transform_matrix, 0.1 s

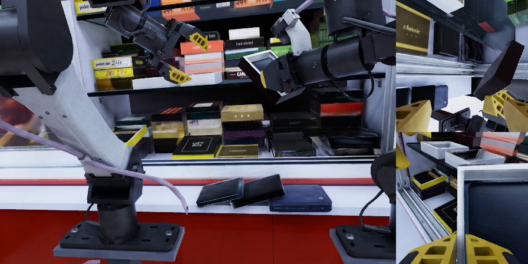R 186 -41 233, 68 72 -16, 73 -67 12, 6. L 204 110 275, 48 -69 -54, 3 -60 80, 62. Camera -409 8 257, 96 17 -21, 15 -99 -8
right matrix: 0.020 0.733 0.680 0.186 0.203 -0.669 0.715 -0.041 0.979 0.124 -0.162 0.233; gripper: 0.006
left matrix: 0.877 0.033 0.479 0.204 0.402 -0.597 -0.694 0.110 0.263 0.802 -0.537 0.275; gripper: 0.062

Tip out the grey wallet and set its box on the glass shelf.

right matrix: 0.036 0.855 0.518 0.157 0.253 -0.509 0.823 -0.028 0.967 0.102 -0.234 0.202; gripper: 0.003
left matrix: 0.951 -0.059 0.304 0.186 0.208 -0.605 -0.769 0.097 0.229 0.794 -0.563 0.265
